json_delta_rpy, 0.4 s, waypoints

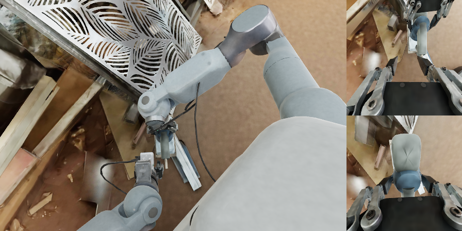R 338 -116 163, -8 -3 -100, -67 -74 7, 73. L 284 10 230, 36 -34 -87, -68 -73 0, 53. Camera 127 53 1186, 22 -23 -95, -73 -69 0

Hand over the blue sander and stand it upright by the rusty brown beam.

{"right": {"position": {"x": 12.9, "y": 34.5, "z": 1.4}, "rotation": {"roll": -0.1, "pitch": -0.1, "yaw": -0.6}, "grip": 0.32}, "left": {"position": {"x": 0.1, "y": 0.1, "z": 0.1}, "grip": 0.51}}
